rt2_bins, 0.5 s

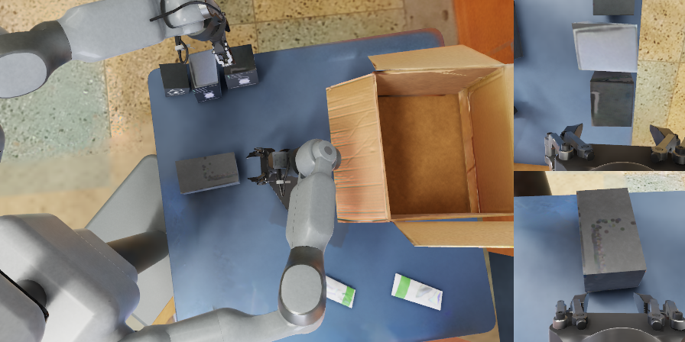R 460 -130 86, -36 41 -84, 72 69 3, 61. L 664 95 272, 19 -18 -97, 66 75 -1, 89. Camera 386 -208 1438, 6 4 -100, 63 -78 1

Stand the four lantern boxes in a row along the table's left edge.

0 132 133 122 120 126 142 85 128 128 128 128 128 128 0
